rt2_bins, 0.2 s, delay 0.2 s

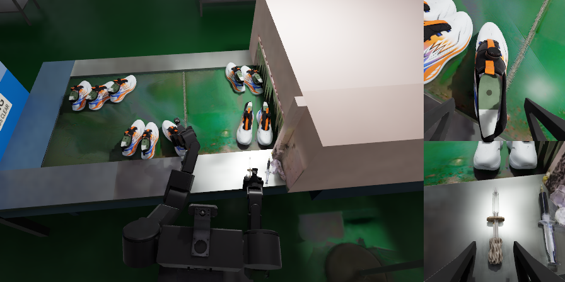R 422 -219 61, 83 0 -56, 0 -100 0, 45. L 617 183 129, 53 38 -76, 59 -81 0, 85. Camera -133 -44 1274, 54 4 -84, 7 -100 0

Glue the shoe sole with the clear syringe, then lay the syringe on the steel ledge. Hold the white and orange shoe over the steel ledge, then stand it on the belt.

0 132 128 114 128 129 128 139 140 135 114 126 128 130 36
